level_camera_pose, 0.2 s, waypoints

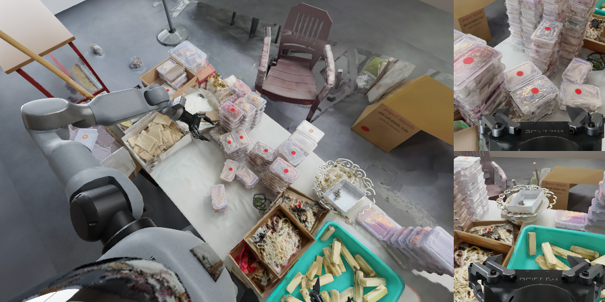R 353 818 -120, 41 58 70, 85 2 -52, 102. L -74 875 498, 71 70 -12, -17 1 -98, 91. Camera 1067, 0 91 42, 100 0 0
R588704220541558570585502448102 L481719375571570488483501402091

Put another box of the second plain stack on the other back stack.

L486722368568571482474501403091
